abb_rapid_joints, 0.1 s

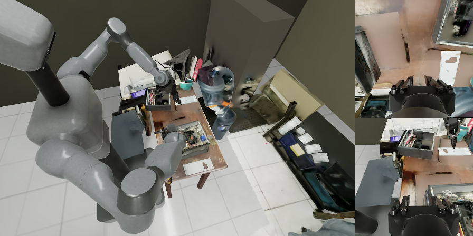R joints 50 47 -109 107 71 -7 -27, 409 -5 145, 0 64 -76, 100 2 1, 50. L joints -51 -46 107 -101 39 -20 39, 557 231 137, 39 -1 -92, 6 100 1, 31. Camera 325 -527 1024, 16 57 -81, 96 -27 0
T_ROB_R: MoveAbsJ [49.9,46.7,-109.4,106.8,71.1,-7.5,-27.4], vmax, fine, tool0;
T_ROB_R: g_MoveTo 49.5;
T_ROB_L: MoveAbsJ [-51.1,-45.8,106.5,-101.4,39.3,-19.8,38.9], vmax, fine, tool0;
T_ROB_L: g_MoveTo 31.5;

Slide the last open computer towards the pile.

T_ROB_R: MoveAbsJ [48.6,48.9,-108.4,108.3,72.4,-8.6,-24.7], vmax, fine, tool0;
T_ROB_R: g_MoveTo 49.9;
T_ROB_L: MoveAbsJ [-50.8,-40.6,106.7,-102.5,44.2,-22.9,36.5], vmax, fine, tool0;
T_ROB_L: g_MoveTo 31.9;
